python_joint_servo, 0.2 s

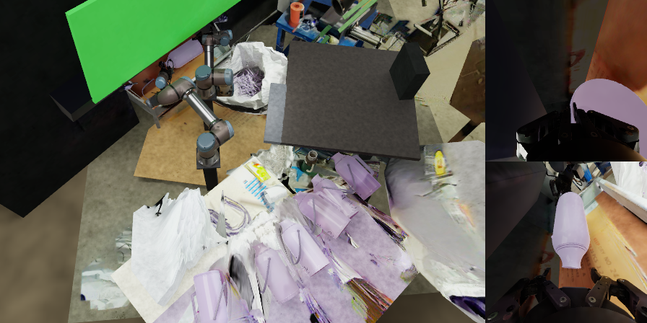R joints 37 -170 -60 17 55 -93, -313 619 203, 5 89 -45, 39 -43 -82, 87. L joints -5 -243 103 -153 171 162, -84 855 257, -99 1 -13, 13 -10 -99, 8. Camera 122 -1442 2481, 4 45 -89, 100 -8 1
right.servo_j([0.640, -2.965, -1.045, 0.290, 0.952, -1.626])
right.gripper.move(0.087)
left.servo_j([-0.083, -4.245, 1.794, -2.678, 2.993, 2.832])
left.gripper.move(0.008)

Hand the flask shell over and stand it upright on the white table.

right.servo_j([0.614, -3.135, -0.731, 0.151, 0.945, -1.643])
right.gripper.move(0.088)
left.gripper.move(0.000)
